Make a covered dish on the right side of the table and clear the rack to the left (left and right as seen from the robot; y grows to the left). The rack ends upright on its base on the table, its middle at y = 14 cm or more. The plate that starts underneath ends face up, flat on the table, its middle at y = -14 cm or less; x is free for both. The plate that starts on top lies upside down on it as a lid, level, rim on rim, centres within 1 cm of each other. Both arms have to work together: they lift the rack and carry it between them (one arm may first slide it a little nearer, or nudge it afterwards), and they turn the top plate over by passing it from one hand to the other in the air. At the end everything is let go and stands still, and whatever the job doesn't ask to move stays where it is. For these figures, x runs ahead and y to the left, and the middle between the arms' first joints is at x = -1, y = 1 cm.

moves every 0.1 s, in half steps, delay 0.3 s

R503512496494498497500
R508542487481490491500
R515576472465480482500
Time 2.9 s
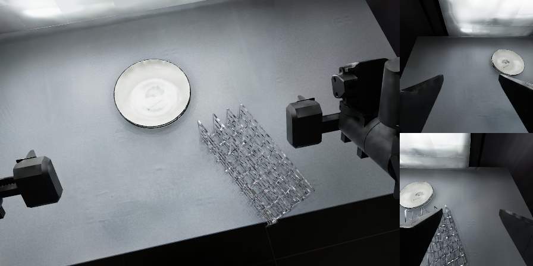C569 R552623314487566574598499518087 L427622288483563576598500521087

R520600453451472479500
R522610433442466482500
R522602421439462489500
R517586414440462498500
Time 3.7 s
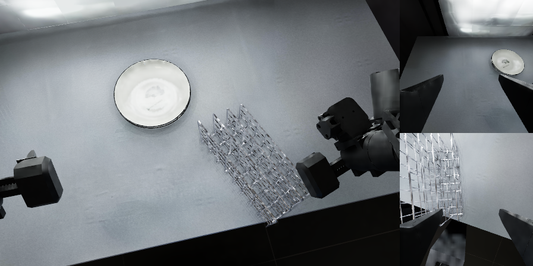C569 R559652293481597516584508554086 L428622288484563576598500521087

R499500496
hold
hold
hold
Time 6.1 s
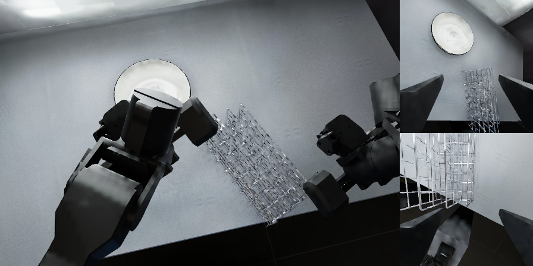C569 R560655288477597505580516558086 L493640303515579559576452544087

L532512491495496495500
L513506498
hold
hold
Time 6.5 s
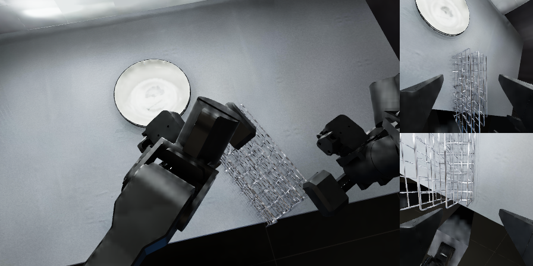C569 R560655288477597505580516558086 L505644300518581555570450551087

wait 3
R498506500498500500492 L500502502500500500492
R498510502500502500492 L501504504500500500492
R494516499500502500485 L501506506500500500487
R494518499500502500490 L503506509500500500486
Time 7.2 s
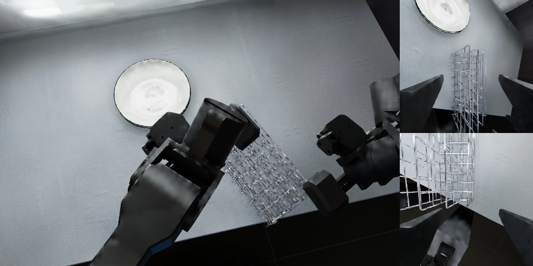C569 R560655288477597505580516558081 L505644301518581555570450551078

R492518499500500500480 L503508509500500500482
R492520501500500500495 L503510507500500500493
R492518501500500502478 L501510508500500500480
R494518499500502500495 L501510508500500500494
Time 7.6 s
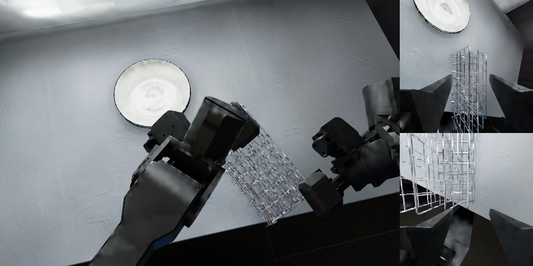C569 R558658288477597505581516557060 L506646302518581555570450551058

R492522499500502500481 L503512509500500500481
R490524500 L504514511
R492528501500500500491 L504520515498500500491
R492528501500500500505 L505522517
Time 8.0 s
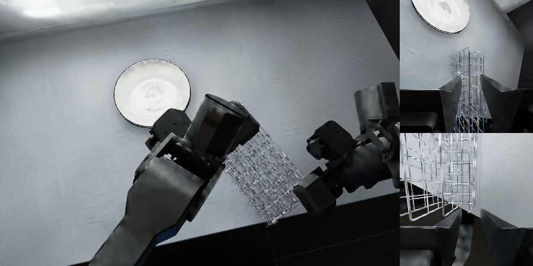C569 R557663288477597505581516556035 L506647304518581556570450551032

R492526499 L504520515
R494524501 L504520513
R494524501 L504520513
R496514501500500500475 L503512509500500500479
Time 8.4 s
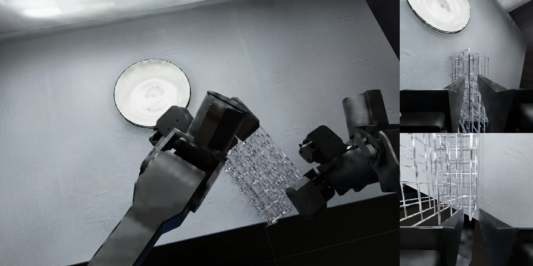C569 R555668288477597505581516556026 L507652307518581555570450551025

R498504500500500500475 L500504502500500502479
R500500498500500502490 L500500500500500500492
hold
hold
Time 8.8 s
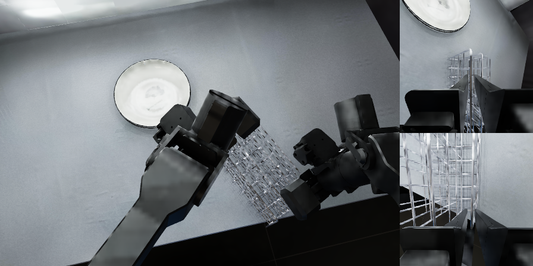C569 R555671288478597505581516556001 L507655308518582555570451551002

hold
R498488498 L498486500
R498474498 L498474500
R500454502 L500454500
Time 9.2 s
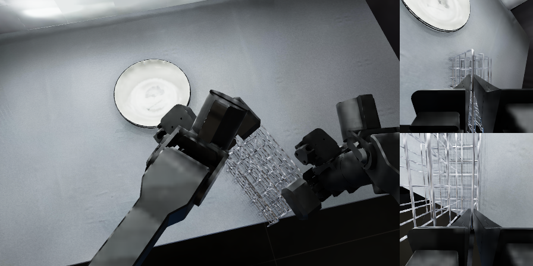C569 R555671288477597505581516556001 L508655308518582555570451551002

R498444502 L500444500
R500440500 L500438500
R500442498 L498440498
R500452500 L498452498
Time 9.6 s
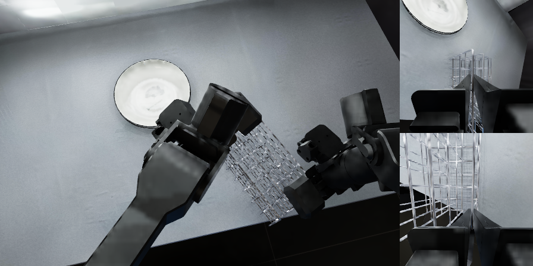C569 R555663288477597505581516556001 L508647308518582555570451551002

R500462500 L500462500
R502480500 L500482500
R500492500 L500492500
hold
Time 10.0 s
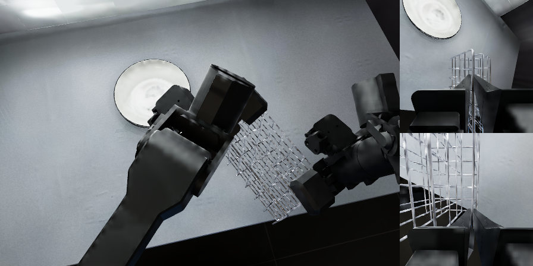C569 R555654288477597505581516556001 L508637308518582555570450551002

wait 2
R490500500 L486500500
R478500500500498500500 L476502496500498500499
R471500501 L468502496
R480500500 L478498496502498500499
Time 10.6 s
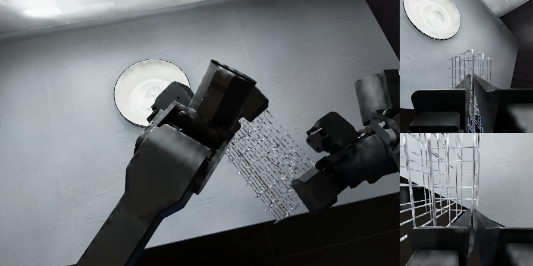C569 R554653288477597505581516556001 L507637308518582555570450551002

R480500499500498500500 L478498496502498500499
R478500500500496500500 L474496496
R473498501 L470500495500496500499
R473500501 L470498495
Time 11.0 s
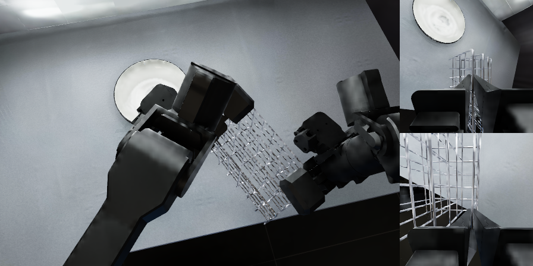C569 R549653288477597505580516557001 L502637307517582555569450552002

R471498501500498500500 L470500495
R471498501 L470498497500498500499
R480500500500498500500 L476500496
R478500500 L477500494500498500499
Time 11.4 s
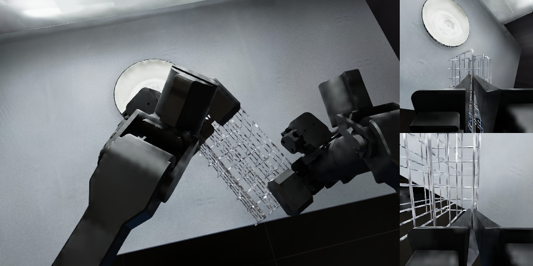C569 R544653288477597504579516559001 L496637306516582555568450554002

R476500500500496500500 L474498496502496500499
R471500501 L468500496
R474500499 L470500495
R472498499500498500500 L470500495500498500499
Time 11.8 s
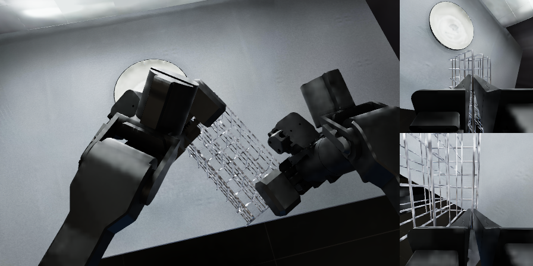C569 R539653288477597504578516560001 L490637306515582556567451555002

R471500501 L470498497
R471498501500498500500 L470498495500496500499
R486500502 L482500497
R484498501502498500500 L482500497
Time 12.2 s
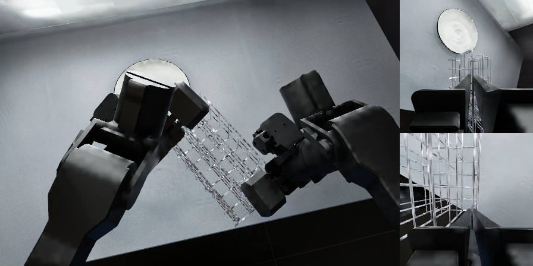C569 R533653288477597503577516562001 L485637305514582556566450556002

R478500500 L476498496
R471500501500496500500 L468498494500496500499
R472500499 L470498495
R474500499 L472498495
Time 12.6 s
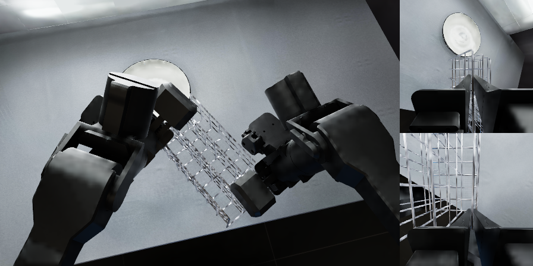C569 R529653288477597503576516563001 L480637304513582556566451557002

R472500499500496500500 L470500495502498500499
R473498501 L470498495
R471498501 L468500494500496500499
R471498501500498502500 L470500497
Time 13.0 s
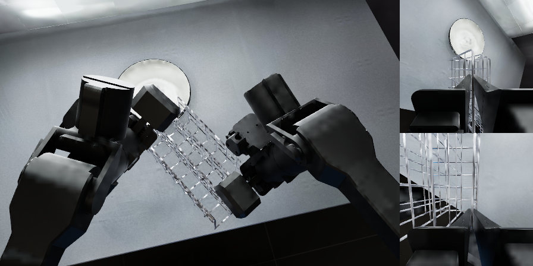C569 R523653288477597503575516564001 L474637303512582556565450558002

R473500501 L470500495500496500499
R473500501500498500500 L470502495
R471498501 L470500495
R471500501500498500500 L470498495500498500499
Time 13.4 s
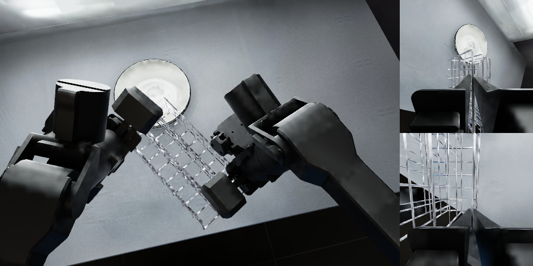C569 R518653288476597502573517566001 L468637302511582557563450559002

R472500499500496500500 L472500495
R471500501 L470500495500496500499
R471498501 L470498495
R471498501500498500500 L470498495502498500499
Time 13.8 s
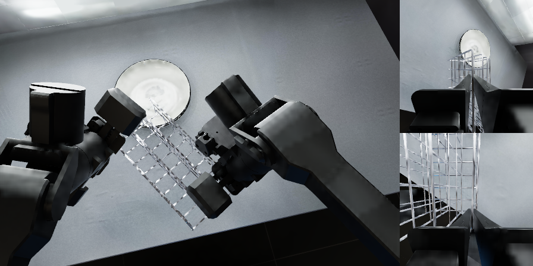C569 R512653288476597501572516567001 L462637301510582557562450561002

R471498501500496500500 L470498495502498500499
R471498501 L470500495500496500499
R473498501 L470500495
R474500499500498500500 L472498495
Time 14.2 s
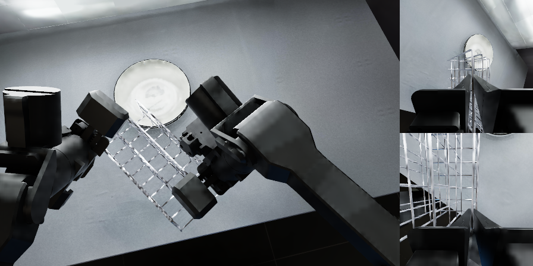C569 R506653288477597501571516569001 L456637300509582557561450562002

R471498501 L472500495500498500499
R471500501500496500500 L472500495
R473498501 L470500495500496500499
R474498499 L470500495
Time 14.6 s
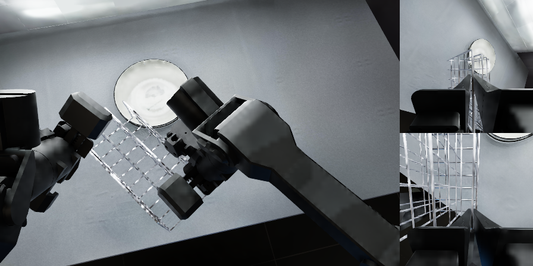C569 R501653288476597501570516570001 L450637300508582557560450563002

R471498501500498500500 L470498495
R471500501500496500500 L470500495500498500499
R471498501 L472500495
R474500499 L472500495500496500499
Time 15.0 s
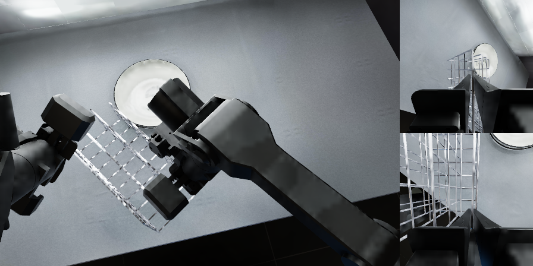C569 R495653288476597500568517571001 L444637299507582557558450564002

R472500499500496500500 L473500493
R472500499 L470500495
R471498501 L470502495502498500499
R473500501500498500500 L470502495
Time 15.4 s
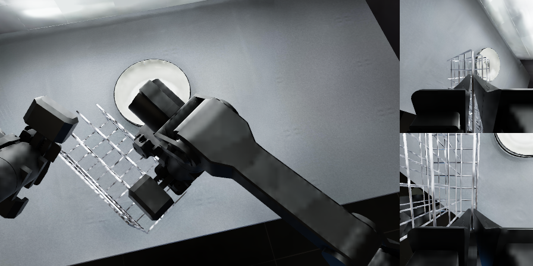C569 R489653288476597500567516572001 L439637298505582557557450566002

R471502501 L472502495500496500499
R478500500 L480500497
R480506500500498500500 L480506497
R477512502 L476512496
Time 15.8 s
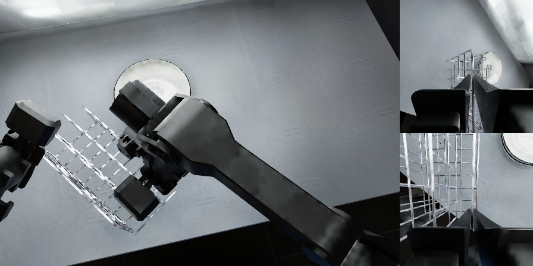C569 R483653288477597499565516574001 L432637297504581558556450566002

R476516500500498500500 L474516496500498502499
R480512500 L478514496
R487518502 L490520498
R494526501 L498526500
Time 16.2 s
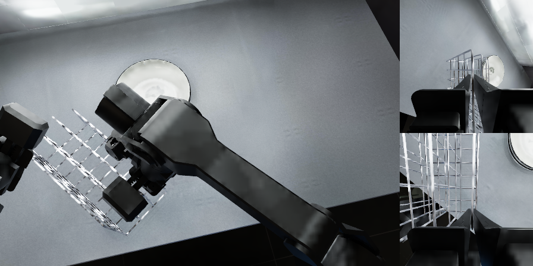C569 R479655288477597499565517575001 L428639296503581558555450567002

R498530502 L498530502
R498524502 L498524500
R500526502 L500524500
R500526502 L502526500
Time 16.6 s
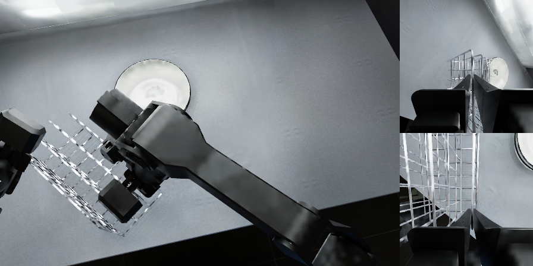C569 R477659288477597499564516575001 L426643296502582558555450568002

R498528500 L500530500
R498522500 L500522500
R500522502 L500522500
R500526500 L500526500
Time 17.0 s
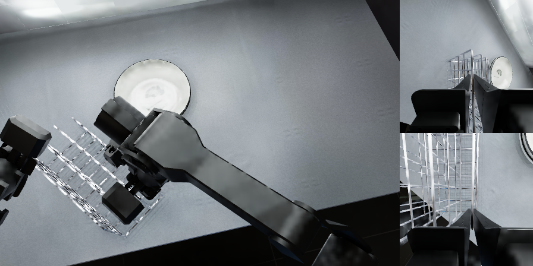C569 R477665288477597499564516575001 L426649296503582558555450568002

R500520500 L500520500
R500512502 L502512502
R500508500 L500510500
R500508498500498500518 L500508498500500500517
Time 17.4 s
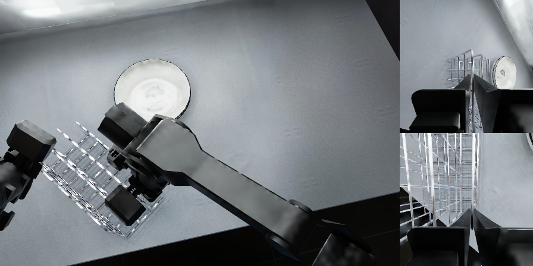C569 R477670288476597499564516575001 L426653296502581558555450567002

R500506500500498500518 L502504500498500498517
R500502500500500500514 L502504500498500498514
hold
hold
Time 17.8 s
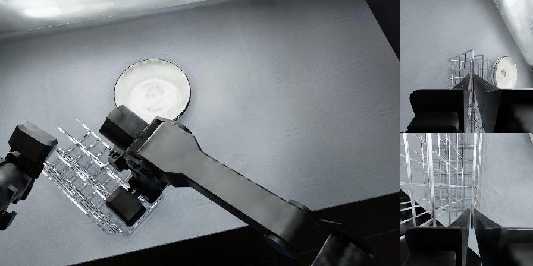C569 R477671288476597499564517575013 L426654296502581559555450567013

L502504498
hold
hold
R506478501 L500482486
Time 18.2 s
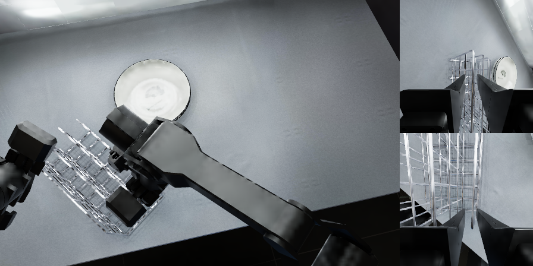C569 R477671288476597499564517575017 L426655296503581558554450567017

R512454502 L499464471
R514444500502498500507 L500452467500500502507
R514444500502498500507 L500456467500500502507
R513462496500504500500 L500466476
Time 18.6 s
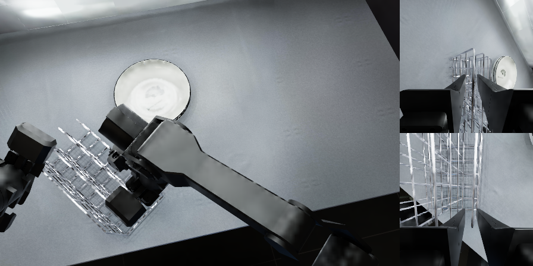C569 R478667288477597499564517575017 L426651293503581558554450568017

R513474494500510502500 L501476482
R514480490500514502495 L504480487
R516478491500516502495 L502478488
R514478490500514502500 L504478489
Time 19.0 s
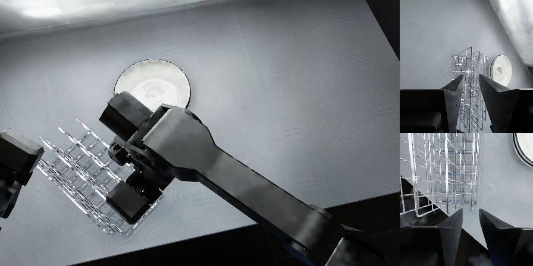C569 R481658287476597499566517573024 L426644288502581558554450568024

R514482490500512502500 L502478486
R509490493500508500500 L501490492
R504498499 L498496498
hold
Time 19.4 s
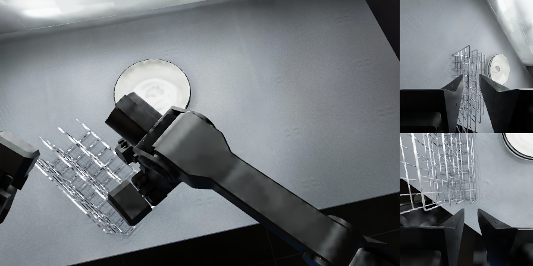C569 R483654285474597502572518567019 L427640286502581558554450568024

hold
hold
hold
R498500502500502500500
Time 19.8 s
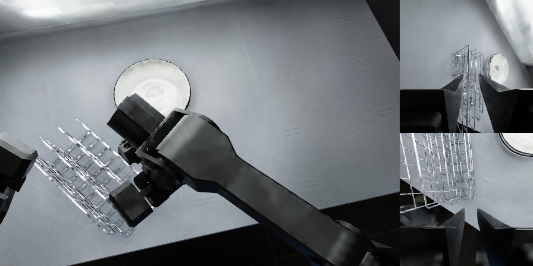C569 R484654285474597502574518565019 L427639286502581558554450568024

R501504508500508502500
R499510516499518504500
R499514526497528504500
R500514535499538506500
R501518543499544508500
R500520547498550512500
R503522553496556513500
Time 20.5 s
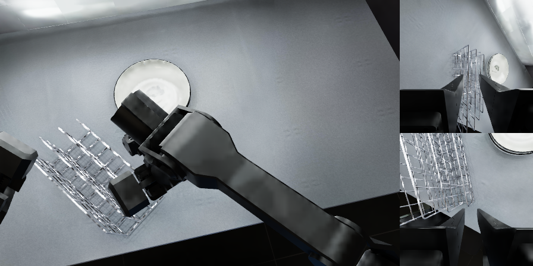C569 R484656290472596506583521551019 L427639286502581558554450568024

R505524554496558513500
R506522556495560515500
R510524557495562517500
R512522557495562519500
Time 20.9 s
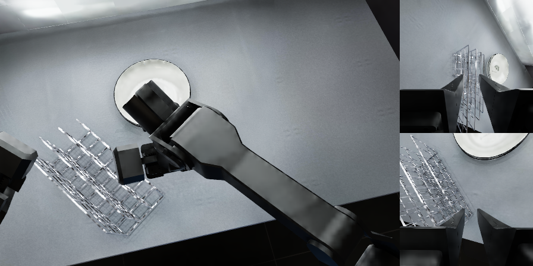C569 R484660299469594516594529517019 L426639286502581558554450568024

R515522555494562521500
R515520551496560522500
R516518547496556522500
R517516544496550522500
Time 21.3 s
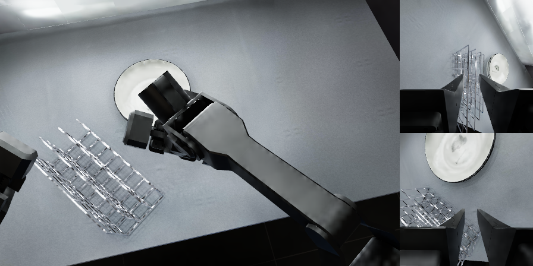C569 R486665310466590527588540475019 L426639286502581558554450568024

R518516538495544519500
R517512533497538518500
R514508527497532516500
R509508520498522512500
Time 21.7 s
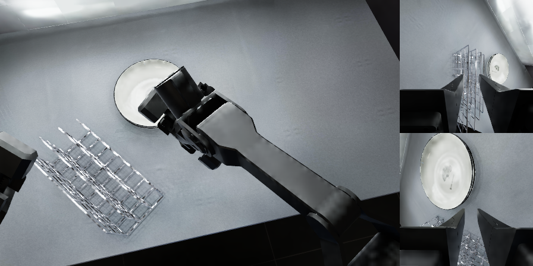C569 R489669319465586537567550446019 L426639286502581558554450568024

R507504509499512506500
R501502504
hold
hold
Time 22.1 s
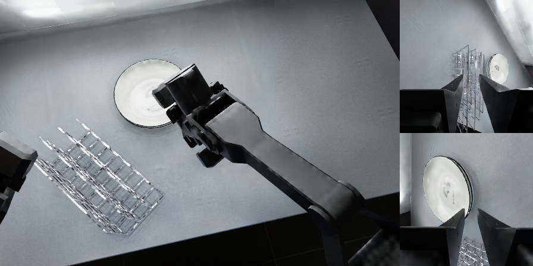C569 R491670323465584542553555435019 L426639286502581558554450568024

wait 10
R497506504498500500500
R494514509
R492520511496500499500
R492524511
R494516509
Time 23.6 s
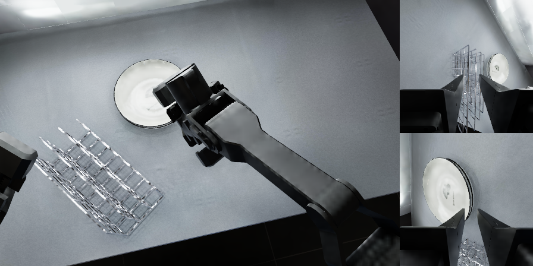C569 R490671324466584542553554434019 L426639286502581558554450568024

R495516507
R494516509
R497510508
R495506503
